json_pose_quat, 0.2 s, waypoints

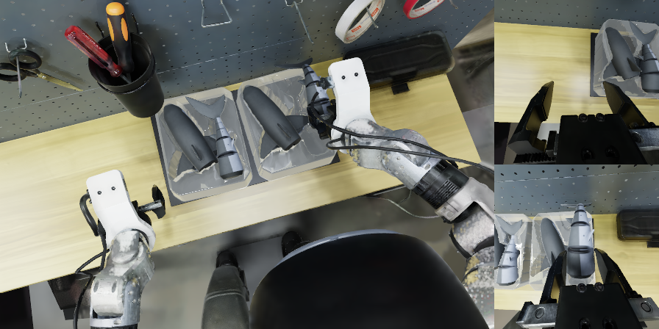R 339 -143 138, 67 10 -74, 8 -100 -6, 42. L 270 212 127, 67 5 -74, 6 -100 -2, 74. Camera 126 47 839, 21 -5 -98, -24 -97 0
{"right": {"position": [0.339, -0.143, 0.138], "rotation": [0.042, -0.931, -0.026, -0.361], "gripper": 0.042}, "left": {"position": [0.270, 0.212, 0.127], "rotation": [0.019, -0.933, -0.026, -0.359], "gripper": 0.074}}

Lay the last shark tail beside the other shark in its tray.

{"right": {"position": [0.338, -0.143, 0.132], "rotation": [0.045, -0.933, -0.025, -0.356], "gripper": 0.000}, "left": {"gripper": 0.075}}
